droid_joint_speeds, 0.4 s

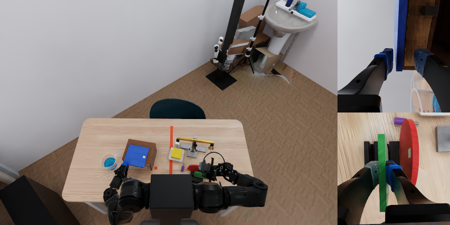R joints 31 77 -71 95 24 32 8, 198 -176 123, 18 54 -82, 97 -22 6, 8. L joints 7 -21 -18 49 57 39 -59, 255 264 116, 95 -32 -2, -3 -1 -100, 29. Camera -180 -2 1279, 57 1 -82, 1 -100 -1

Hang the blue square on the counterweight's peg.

[0.01, 0.00, 0.00, -0.01, 0.00, 0.01, 0.00, 1.00, 0.00, 0.05, -0.08, 0.03, 0.08, -0.04, -0.01, 0.70]
